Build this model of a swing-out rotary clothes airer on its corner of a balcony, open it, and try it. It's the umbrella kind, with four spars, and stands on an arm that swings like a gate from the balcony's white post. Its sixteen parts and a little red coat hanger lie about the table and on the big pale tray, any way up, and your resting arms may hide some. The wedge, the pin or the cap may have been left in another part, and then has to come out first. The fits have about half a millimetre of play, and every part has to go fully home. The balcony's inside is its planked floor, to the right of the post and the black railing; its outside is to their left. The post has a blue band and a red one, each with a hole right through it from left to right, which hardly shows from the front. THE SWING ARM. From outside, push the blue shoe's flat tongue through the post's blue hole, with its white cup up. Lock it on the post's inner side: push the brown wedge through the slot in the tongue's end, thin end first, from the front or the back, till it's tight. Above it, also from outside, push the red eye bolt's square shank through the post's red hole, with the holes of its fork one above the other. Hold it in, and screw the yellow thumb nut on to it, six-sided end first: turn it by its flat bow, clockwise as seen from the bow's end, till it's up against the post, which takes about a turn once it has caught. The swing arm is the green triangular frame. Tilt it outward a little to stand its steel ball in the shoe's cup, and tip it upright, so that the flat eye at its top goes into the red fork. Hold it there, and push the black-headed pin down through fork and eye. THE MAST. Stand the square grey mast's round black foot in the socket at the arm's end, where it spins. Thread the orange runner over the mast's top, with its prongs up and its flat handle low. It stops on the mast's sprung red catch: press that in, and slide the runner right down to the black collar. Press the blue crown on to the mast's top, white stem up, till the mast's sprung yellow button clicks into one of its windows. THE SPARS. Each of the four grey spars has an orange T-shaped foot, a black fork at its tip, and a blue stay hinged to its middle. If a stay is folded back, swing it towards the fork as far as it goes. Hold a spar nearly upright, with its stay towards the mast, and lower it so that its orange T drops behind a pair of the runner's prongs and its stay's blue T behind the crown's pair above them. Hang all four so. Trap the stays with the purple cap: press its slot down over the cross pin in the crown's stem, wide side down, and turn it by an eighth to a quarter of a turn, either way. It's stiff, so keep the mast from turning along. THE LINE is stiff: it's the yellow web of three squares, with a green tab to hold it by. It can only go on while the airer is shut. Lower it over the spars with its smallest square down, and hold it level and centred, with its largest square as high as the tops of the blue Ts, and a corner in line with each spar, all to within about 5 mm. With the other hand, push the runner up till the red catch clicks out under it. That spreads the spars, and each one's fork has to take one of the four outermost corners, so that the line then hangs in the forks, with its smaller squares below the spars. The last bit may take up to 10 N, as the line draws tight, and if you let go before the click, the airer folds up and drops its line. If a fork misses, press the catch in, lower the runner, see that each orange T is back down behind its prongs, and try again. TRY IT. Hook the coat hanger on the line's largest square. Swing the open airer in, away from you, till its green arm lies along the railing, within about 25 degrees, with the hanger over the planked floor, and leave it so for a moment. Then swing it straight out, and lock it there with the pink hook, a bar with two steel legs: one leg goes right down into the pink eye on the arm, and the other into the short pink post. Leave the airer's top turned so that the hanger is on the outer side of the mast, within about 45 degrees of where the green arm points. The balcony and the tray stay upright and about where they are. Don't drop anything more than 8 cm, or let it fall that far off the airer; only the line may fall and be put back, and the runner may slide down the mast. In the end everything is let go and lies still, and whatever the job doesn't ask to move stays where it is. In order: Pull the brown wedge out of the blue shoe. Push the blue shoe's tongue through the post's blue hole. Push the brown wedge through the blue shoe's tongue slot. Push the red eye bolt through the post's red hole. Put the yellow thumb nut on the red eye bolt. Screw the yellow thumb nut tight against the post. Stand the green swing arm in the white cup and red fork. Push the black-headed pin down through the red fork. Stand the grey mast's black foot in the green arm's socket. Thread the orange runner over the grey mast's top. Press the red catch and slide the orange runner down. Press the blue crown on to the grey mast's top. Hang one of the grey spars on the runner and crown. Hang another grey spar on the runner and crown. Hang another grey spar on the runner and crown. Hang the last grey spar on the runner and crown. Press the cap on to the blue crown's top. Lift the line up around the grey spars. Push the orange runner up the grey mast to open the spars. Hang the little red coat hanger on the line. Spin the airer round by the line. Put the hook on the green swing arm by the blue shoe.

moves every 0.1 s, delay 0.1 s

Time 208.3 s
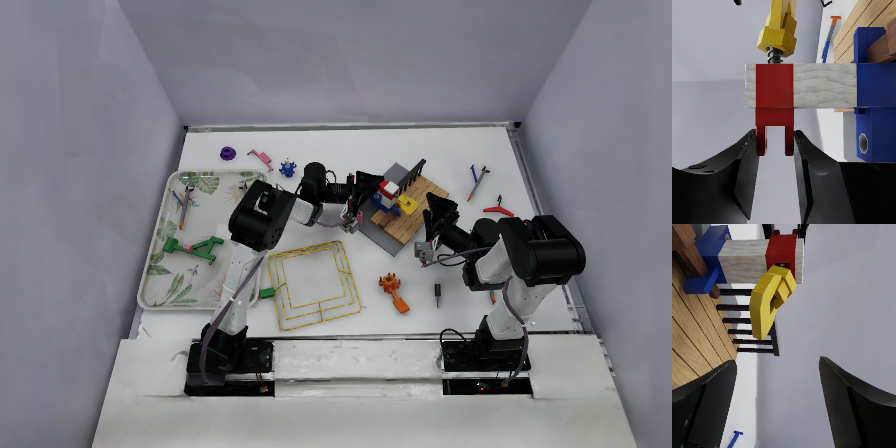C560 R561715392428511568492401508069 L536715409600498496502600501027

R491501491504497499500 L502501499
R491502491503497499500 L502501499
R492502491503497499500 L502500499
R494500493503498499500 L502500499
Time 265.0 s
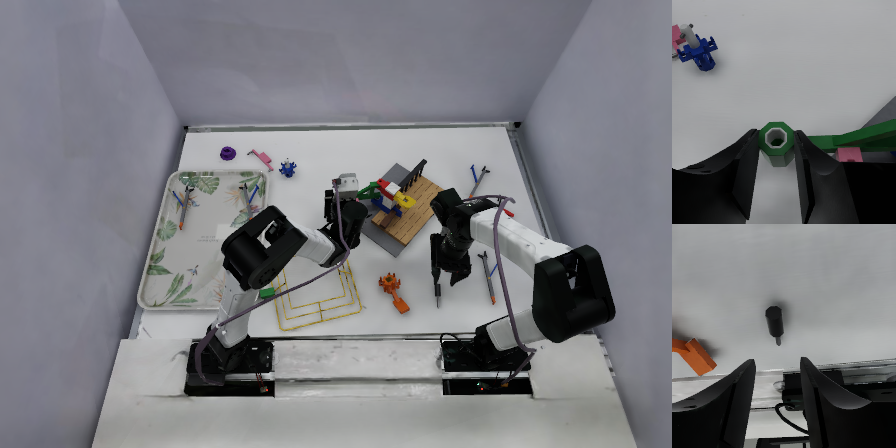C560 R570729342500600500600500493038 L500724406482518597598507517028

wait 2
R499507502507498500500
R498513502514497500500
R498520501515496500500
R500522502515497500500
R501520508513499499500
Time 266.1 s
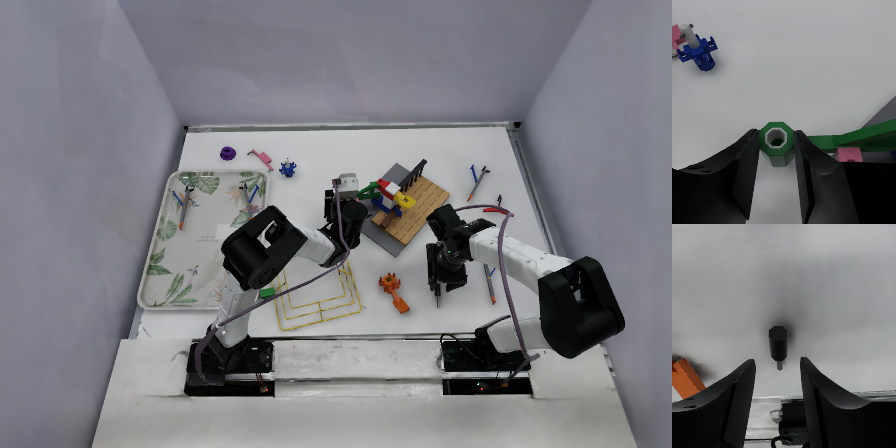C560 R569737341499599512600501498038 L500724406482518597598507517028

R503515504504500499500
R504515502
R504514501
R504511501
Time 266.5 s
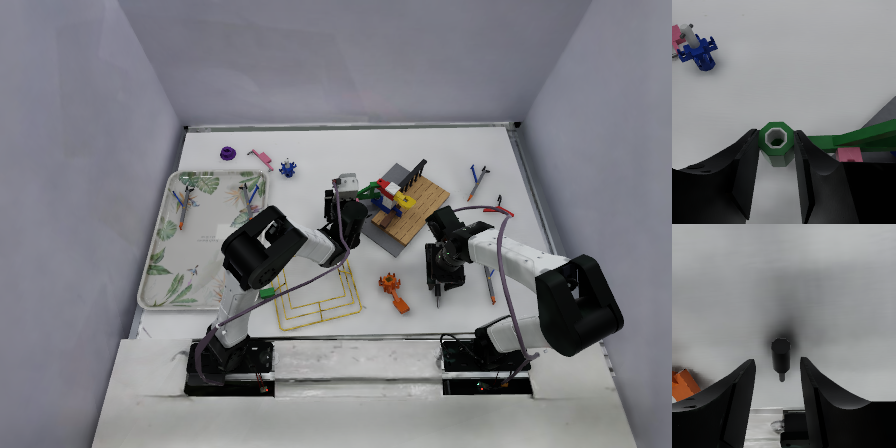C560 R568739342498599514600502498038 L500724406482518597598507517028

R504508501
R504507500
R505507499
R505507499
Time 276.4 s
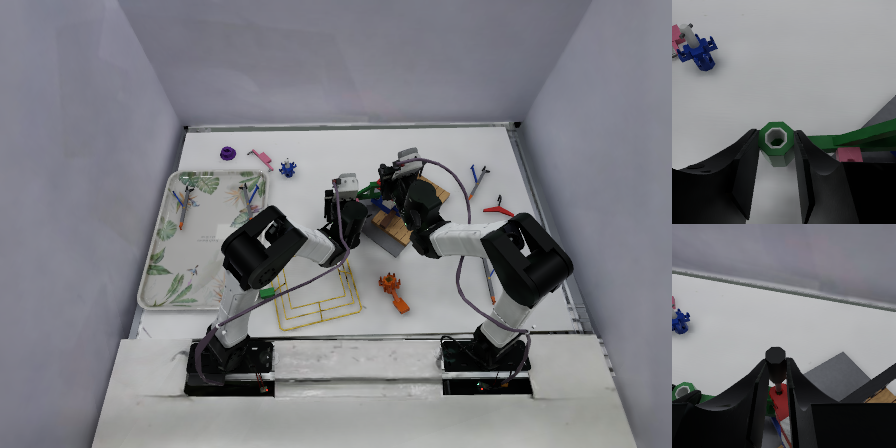C560 R531698409467500594594496533014 L500724406482519597598507517028

R500502501
R500502501
R500503501
R500502500
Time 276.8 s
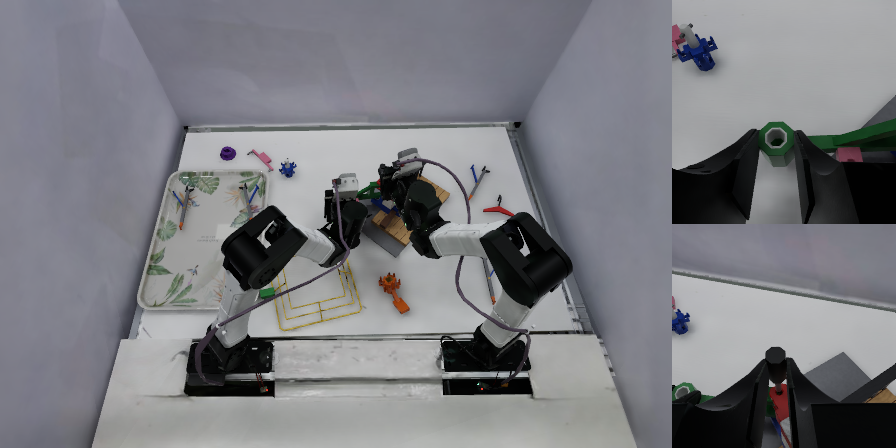C560 R531698409467500594594496533014 L500724406482519597598507517028

R500501500
hold
hold
R501500500501500502490
R501501501
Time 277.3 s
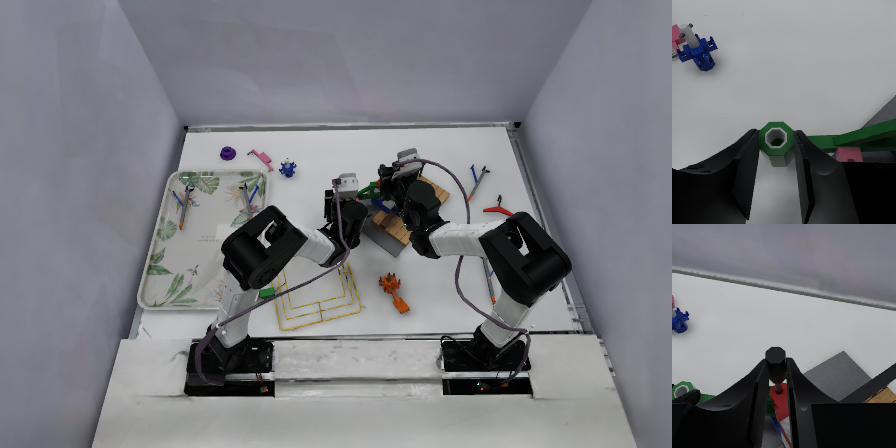C560 R531699409467501594594496533014 L500724406482519597598507517028

R501502501
R501503501
R501503501
R501504501
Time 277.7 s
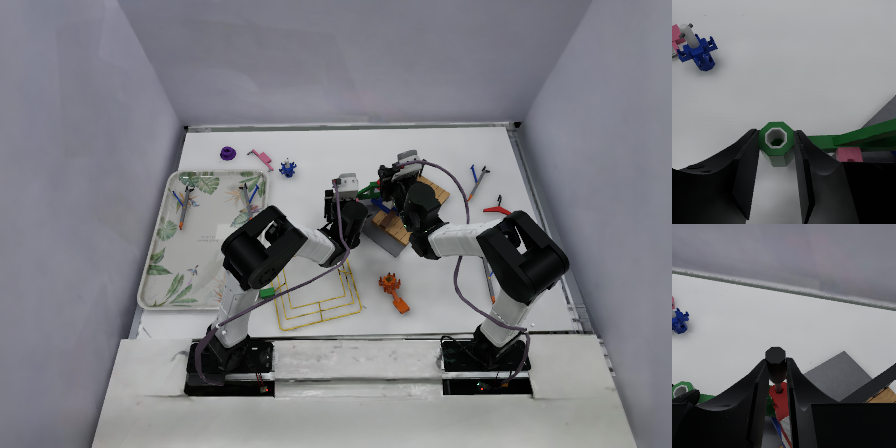C560 R531700409467500594594497533014 L500724406482519597598507517028

R501505501
R501506501
R501505501
R501505501
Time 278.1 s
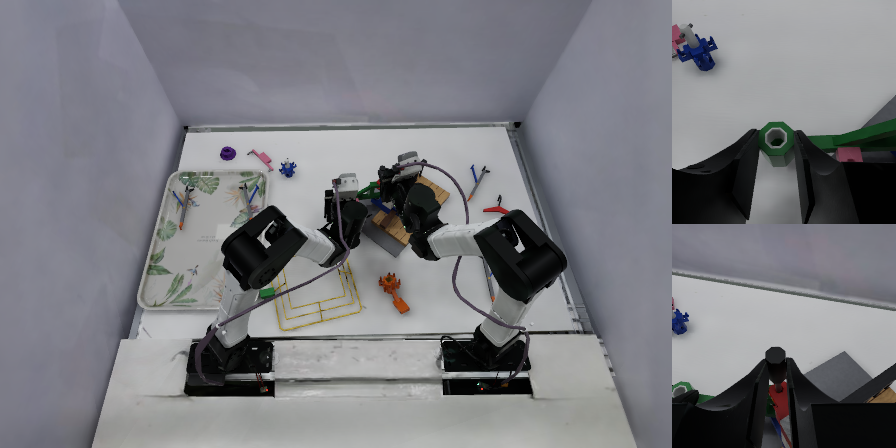C560 R532700409467498594594497533014 L500724406482519597598507517028

R500505501
R500505501
R500505501
R500505501
R500505501
R501505501
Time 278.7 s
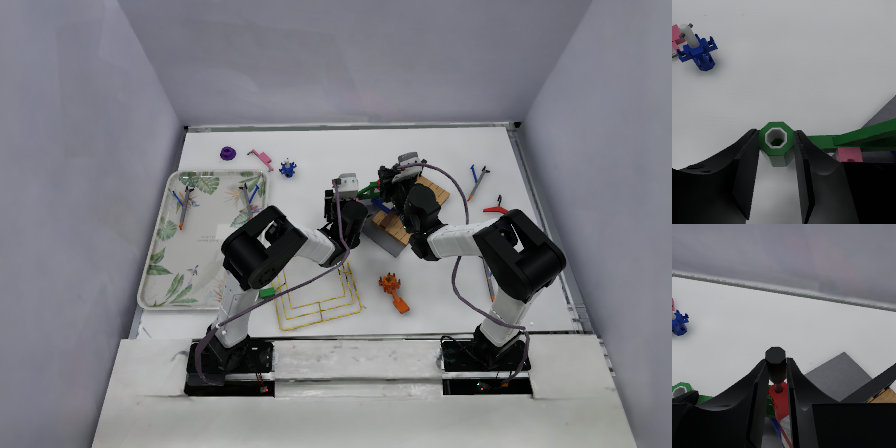C560 R532700409467498594594497533015 L500724406482519597598507517028

R501505501
R500505500
R499505500
R499505500
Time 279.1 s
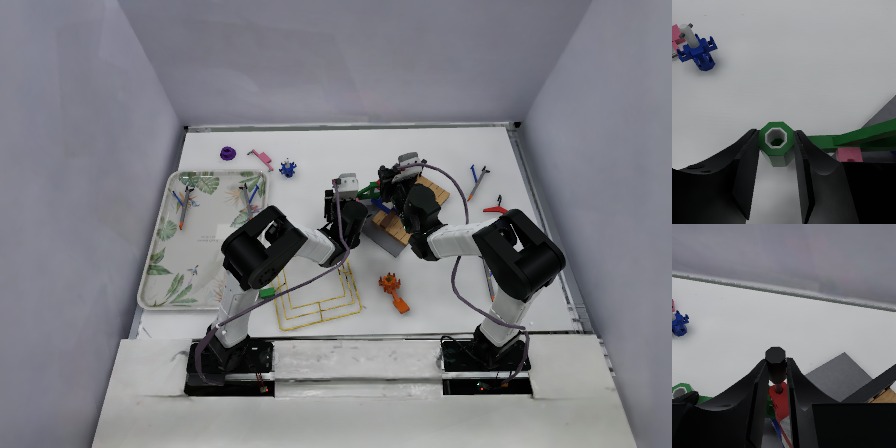C560 R532700409467497594594497533015 L500724406482519597598507517028

R499504500
R499506499499500500508
R499507499500500500500
R500511500
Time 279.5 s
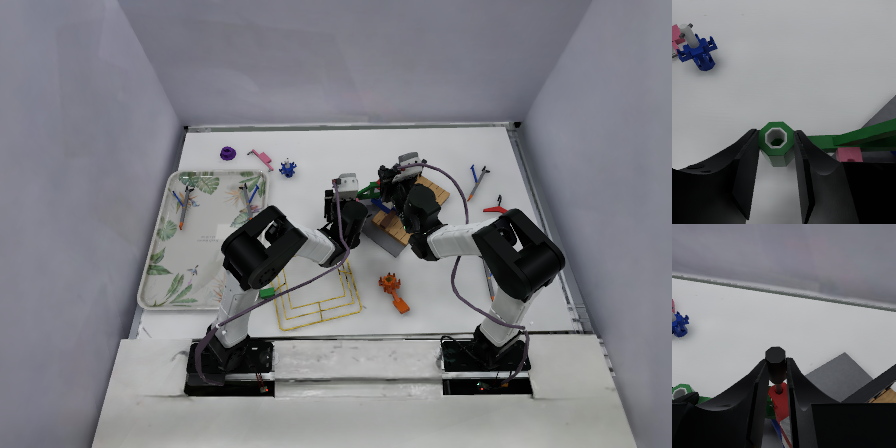C560 R532701409467498594594498533015 L500724406482519597598507517028

R501509500
R502506499
R501508498
R502509498
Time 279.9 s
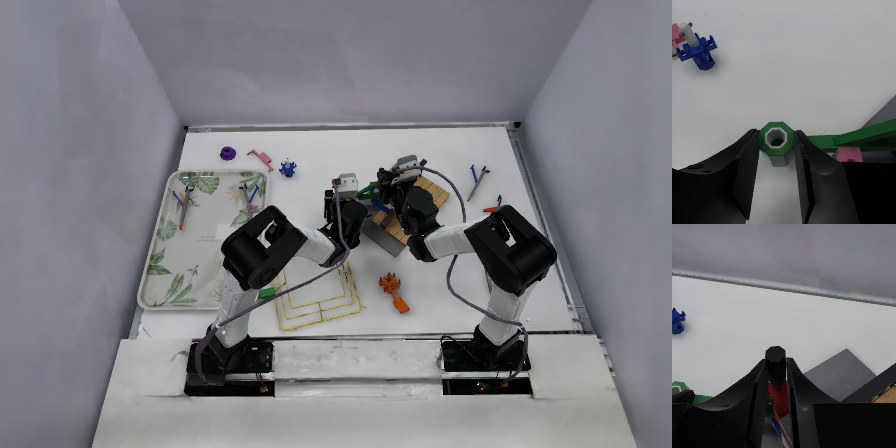C560 R531704410468497595595498532015 L500724406482519597598507517028

R502511497
R502514497498500498500
R502515497497499498500
R502514497496500497500
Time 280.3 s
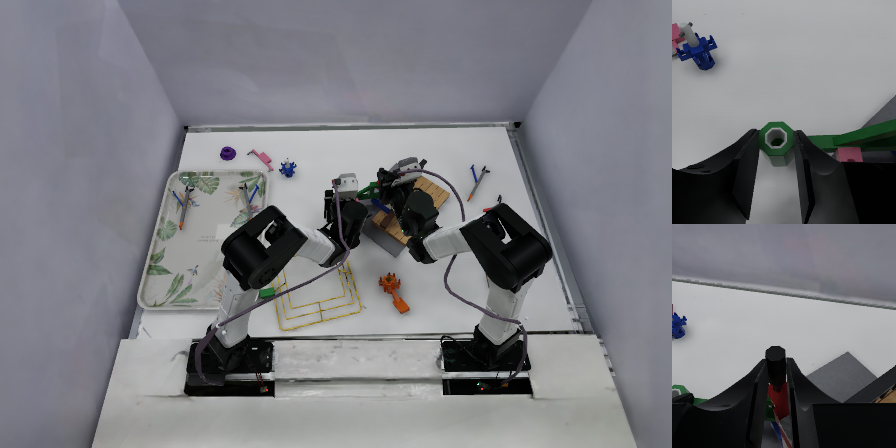C560 R531704410468494594595499532015 L500724406482519596598507517028

R501514497496499497500
R500514496496499497500
R501514497496499497500
R501514496496499497500
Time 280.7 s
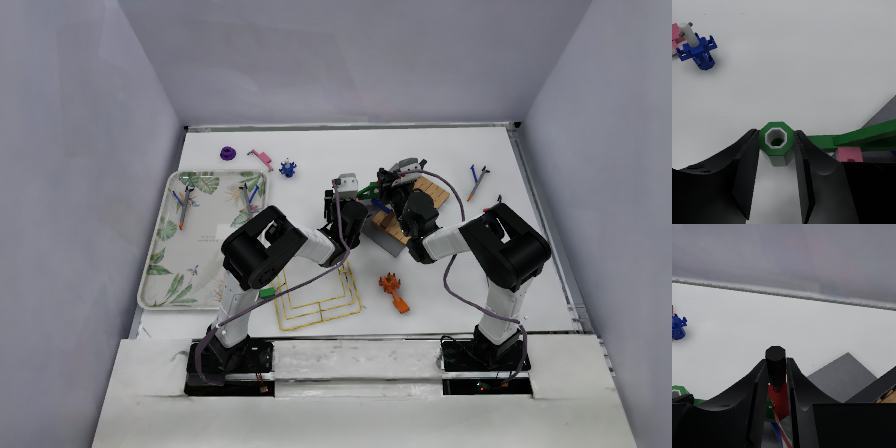C560 R531704410468493594595499532015 L500724406482519596598507517028

R501513497496499497500
R500513497496499497500
R501513497496500497500
R501513497496500497500
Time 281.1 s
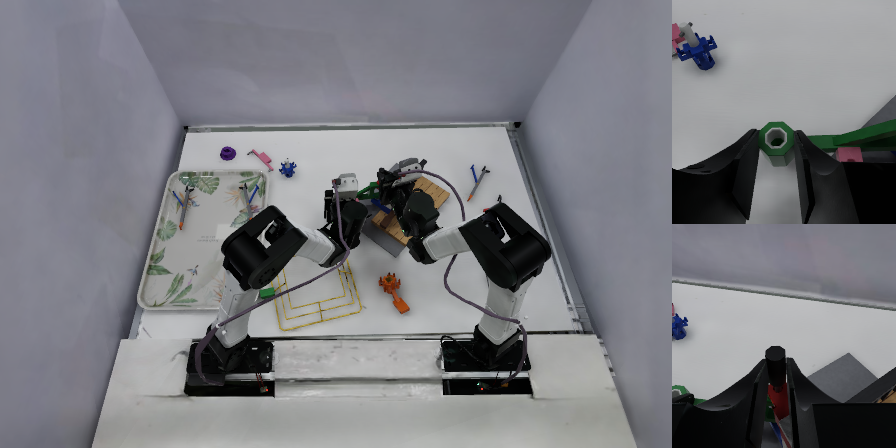C560 R532704410467493594594499533015 L500724406482519596598507517028

R501512497496500497500
R501511498496500497500
R501510498497500497500
R501509499497500497500
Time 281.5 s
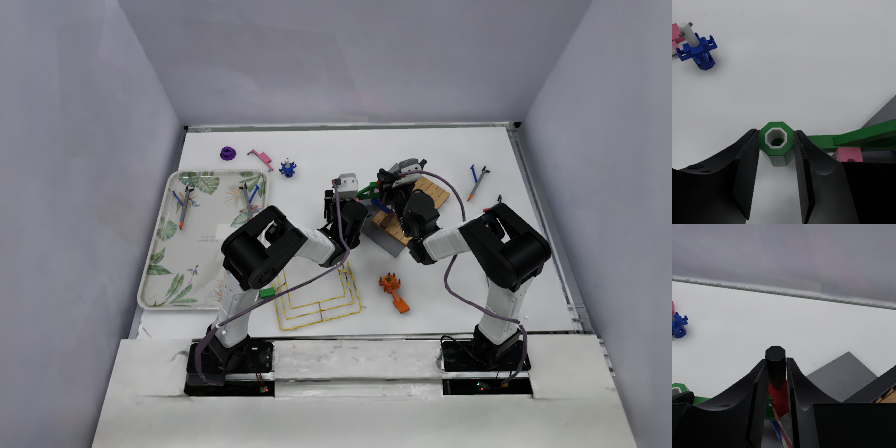C560 R532704410467493594594499533015 L500724406482519596598507517028

R501508499497501497500
R501507499497501498500
R501506500
R501504500
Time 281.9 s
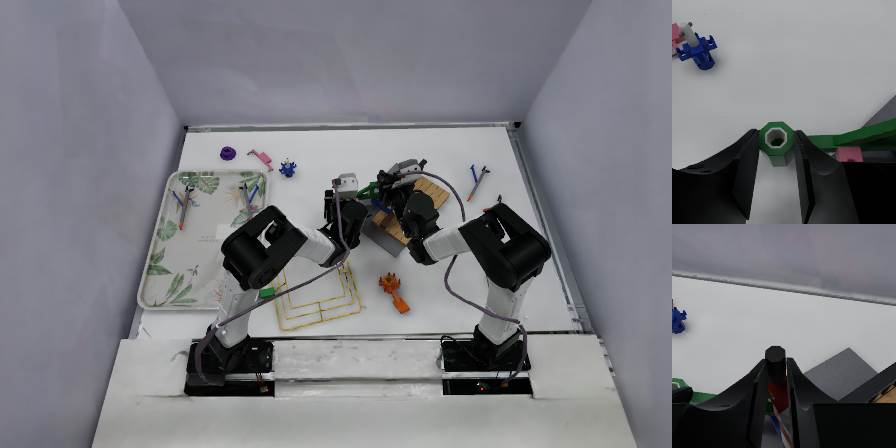C560 R532706410467495594594499533015 L500724406482519597598507517028

R500503500
R500496501
R500497501
R500496501
R500497501
R500497501
R500496501
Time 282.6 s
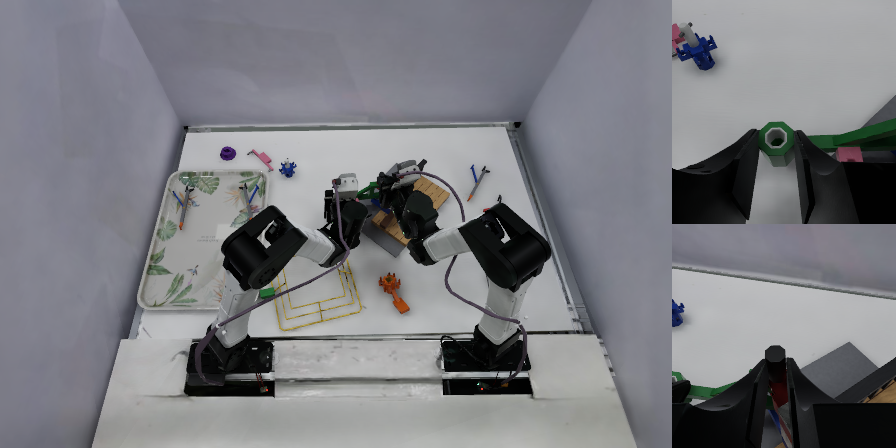C560 R532707409467498594594498533015 L500724406482519597598507517028

R500497501
R500497501
R500497501501500500514 L500499500501500500516
R500497501501500500506 L500499500501500500516
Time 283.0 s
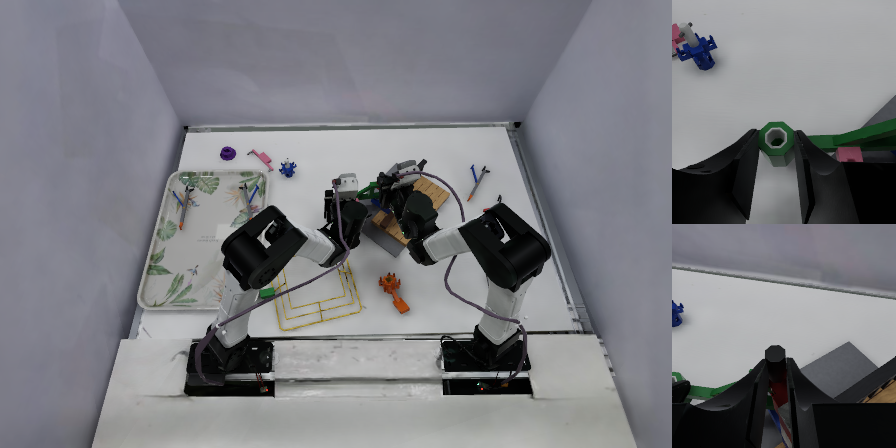C560 R532708409467498594594498533016 L500724406482519597598507517028

R500495501 L500499500501500500515
R504495503 L495498502501496498500
R502495502 L493498502501495497500
R501495502 L493498502501495497500
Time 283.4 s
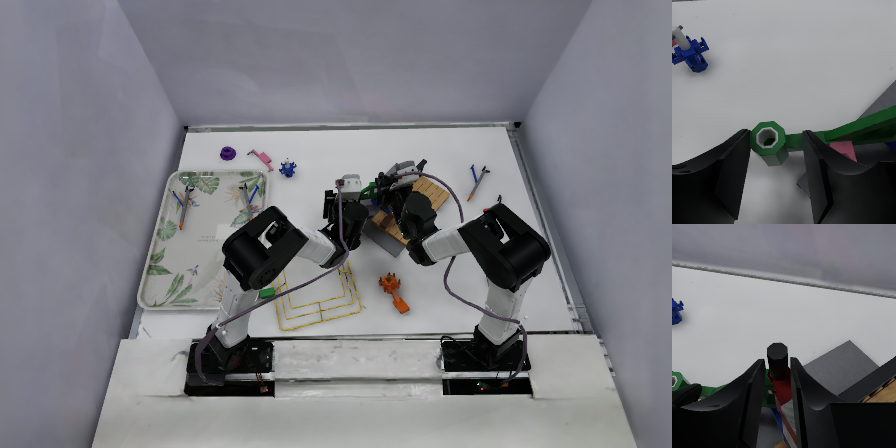C560 R531708409467499594594497533021 L502724406485519597599510513043

R500495501 L493498502501495498500
R504489488502499502500 L496490490501496497500
R508483476503499503500 L499481478502496496500
R514478464503498503500 L499476466501496496500
R517473460504498503500 L498470459500497496500
R512470466505498504500 L495467467501495495500
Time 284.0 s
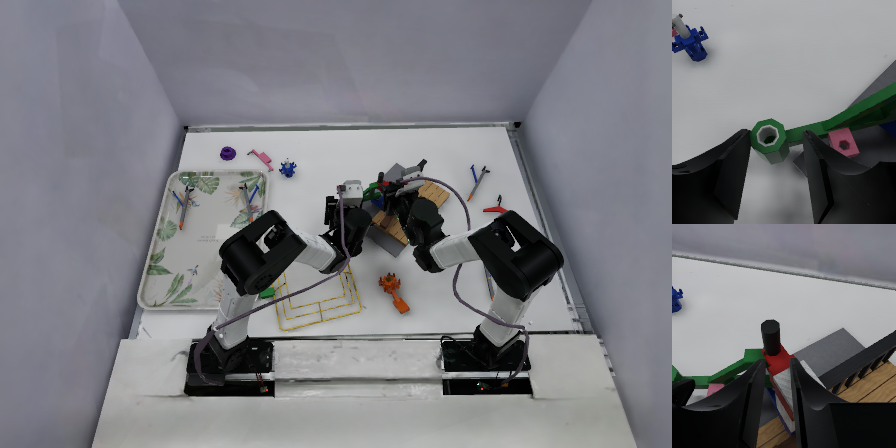C560 R536708402467502594594496533021 L504725399487522597599510511043

R516463473505494502534 L480468480498492493500
R520457479505489501534 L465474490495490493500
R526448482506486500525 L452483493490489495500
R525446478507483501530 L444490490486489497500
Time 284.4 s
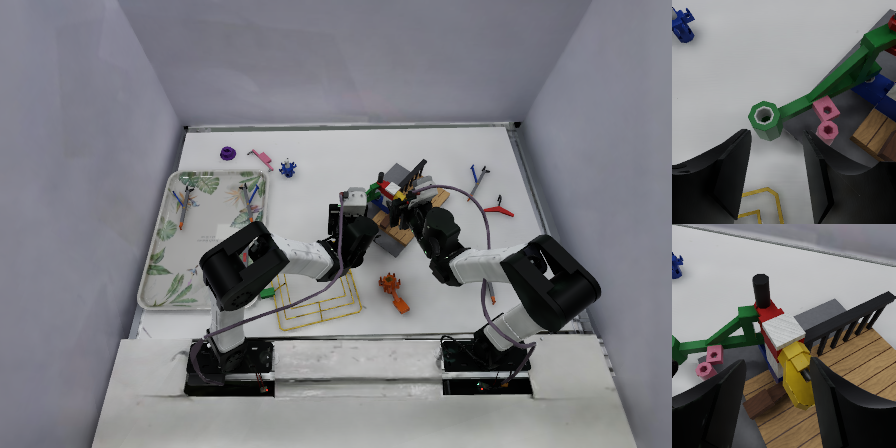C560 R544708393464511593593495537054 L506721389494530595600506504043

R517455469505480500528 L438494489482489498500
R509471465503478499520 L436497486479490498500
R505478467502477499500 L436499483478491499500
R501483474502478500500 L437500481477492499500
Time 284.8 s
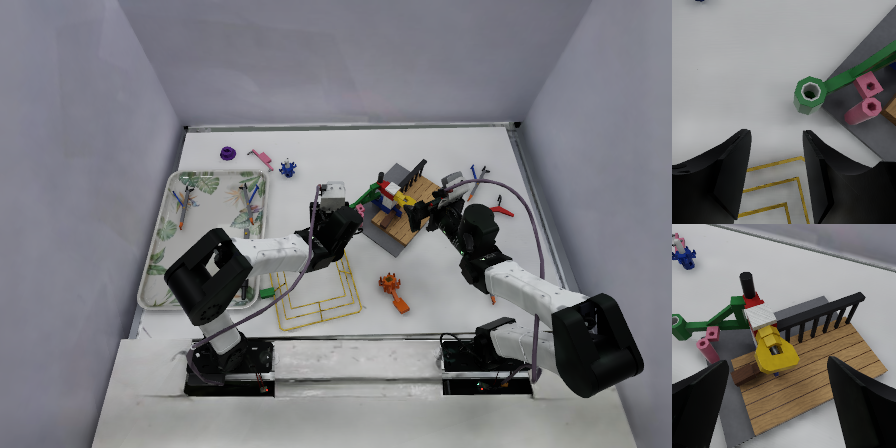C560 R554700385454515588588496547082 L495722384494550587600502506043

R498486479503479500500 L438502480477493500500
R494485484505481501500 L439503480476494501500
R492482488507483501500 L440503480477495501500
R491475494510487502500 L443502481477496501495
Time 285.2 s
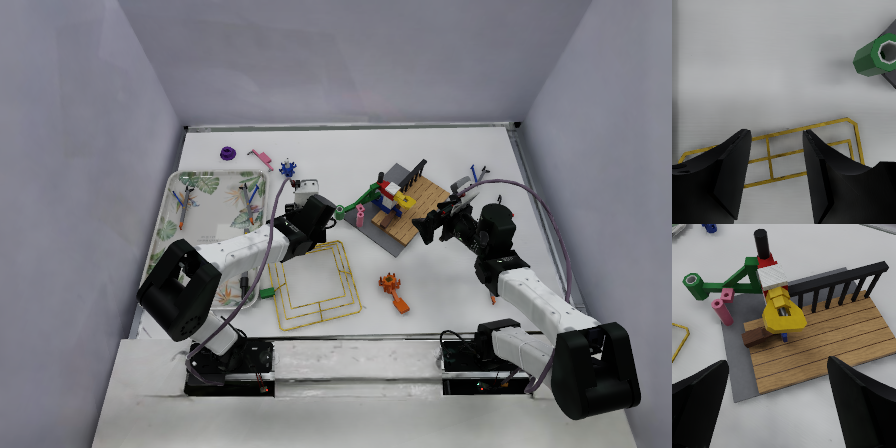C560 R558704378443525578581502559082 L480726376494572569600501507043

R491470499513490502500 L445499482478497501495
R491465503516493502500 L447495484479499501495
R493463506518495502500 L448492486480500500500
R494461508519496502500 L448490487480501500500
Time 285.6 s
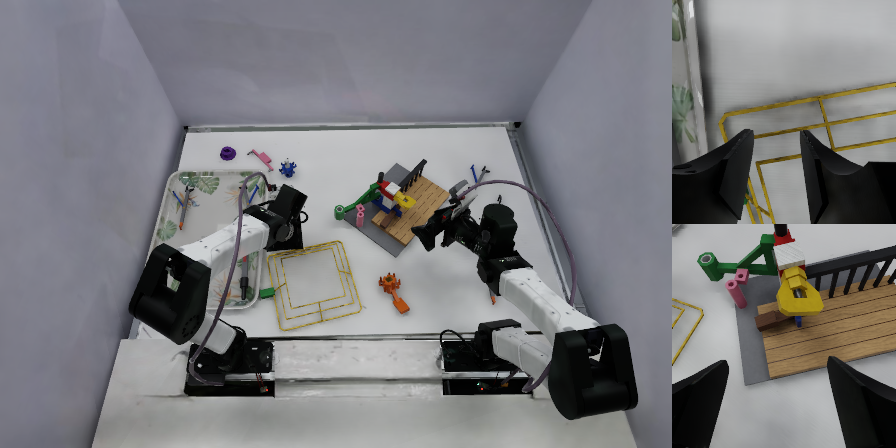C560 R557707375438529573577506563082 L467731368496590544600500510039

R494461508519496502500 L448490487480502500500
R495463509518497502500 L449493486481503502500
R496467510516498502500 L453496486482504503500
R497472510514499502500 L458497486485504504500
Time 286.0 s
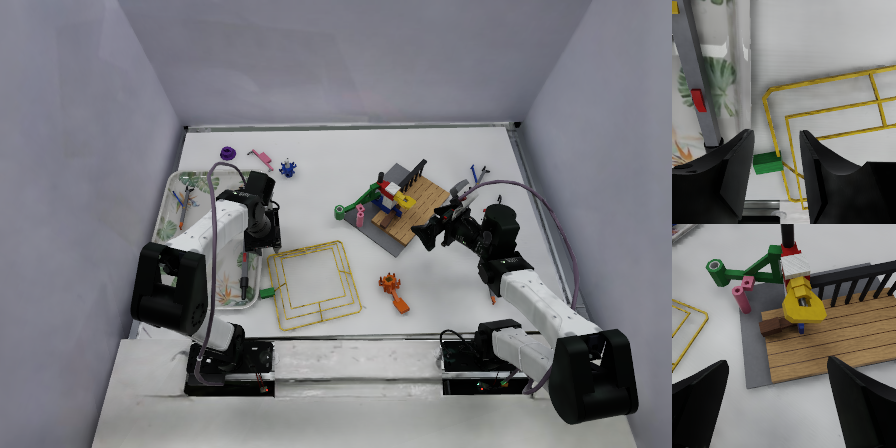C560 R556704375436525572575503566082 L455730362501598521599496512038

R498477509511500501500 L463496490489504504500
R499480508509500501500 L466495493492503504500
R500484507507501501500 L468495495494502505500
R500487506505501501500 L473494499497502506500
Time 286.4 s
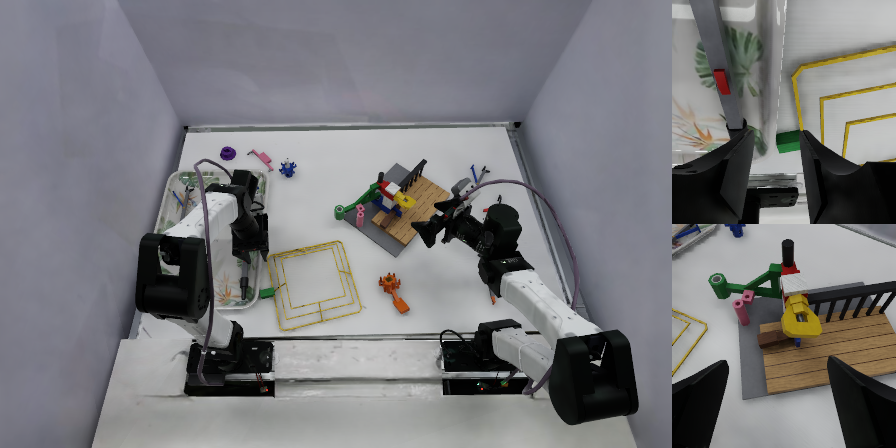C560 R556700376435520573575499567082 L449731357505600505599494510038

R500490504504501501500 L474494501499502507500
R500494503 L475494501499502507500
R501497502 L473494502499501507500
R501499501 L472495501498500507500
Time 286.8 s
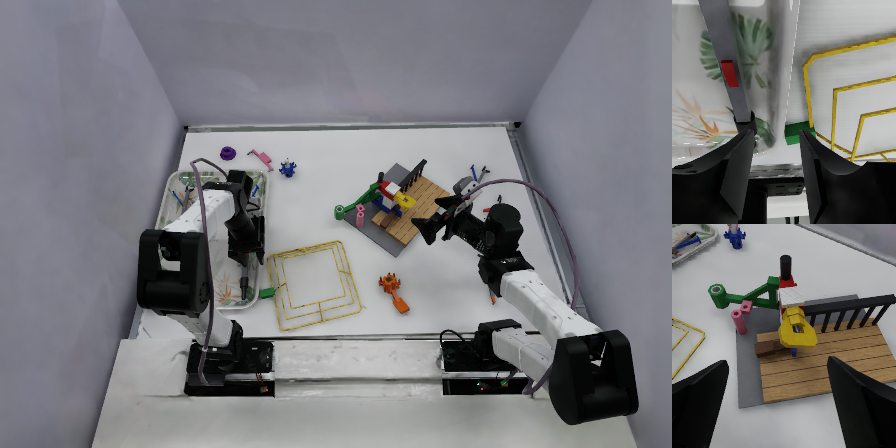C560 R555698377435516574575496567082 L447732355506600499599494509038

L472495501498500507500
L474495502499501507500
L476494503501501507500
L478493505503501507500
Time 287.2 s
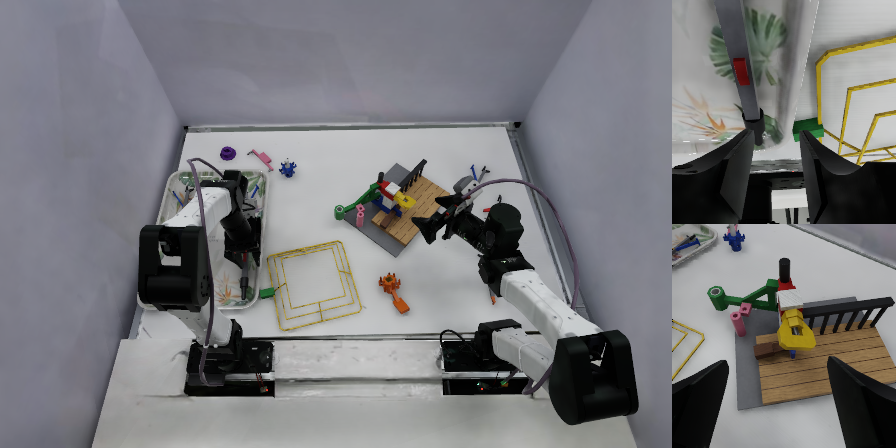C560 R555697377435515574575496566082 L445732354507600495599493509038

L479493505503501507500
L479493506503500507500
L479493506503500507500
L481494506503500507500
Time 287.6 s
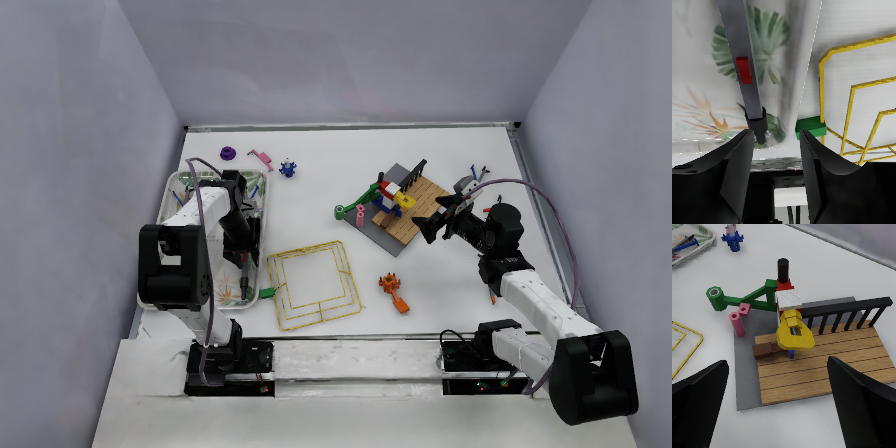C560 R556697378435515575575496566082 L444732354507600495599493509038

R500502499 L485495503503501507500
R500502500 L490497501502501506500
R500502500 L494497501502500504500
R500502500 L497497501
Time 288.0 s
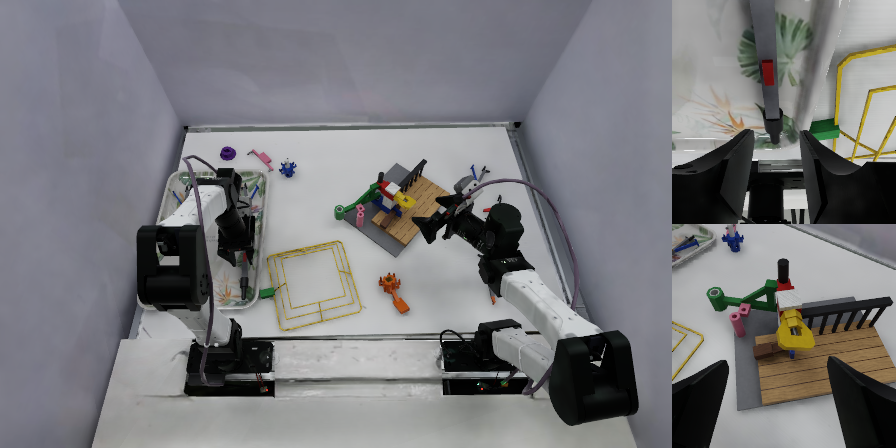C560 R556697378435515575575496566082 L440731355502600496600498508038

R500502500
R500502500
hold
L502501500
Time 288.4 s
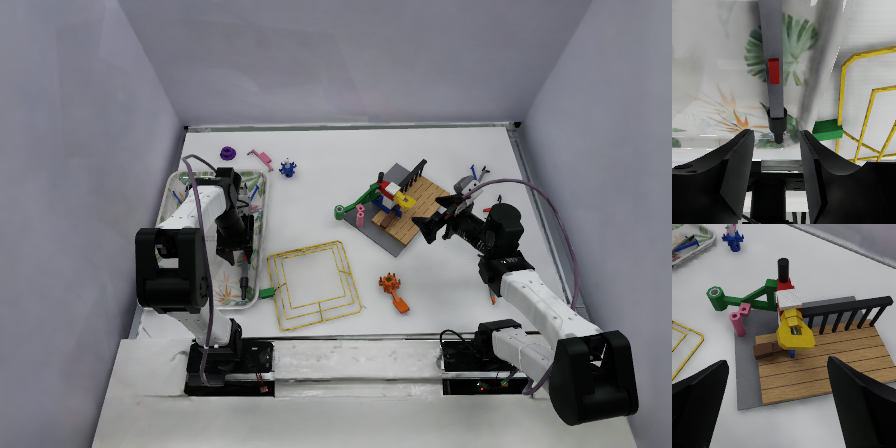C560 R556697378435515575575496566082 L440730355501600497600499508038

L502501499
hold
L501511499
L500519499498500500500
L500520498
L500523500
L500525501
L500526500
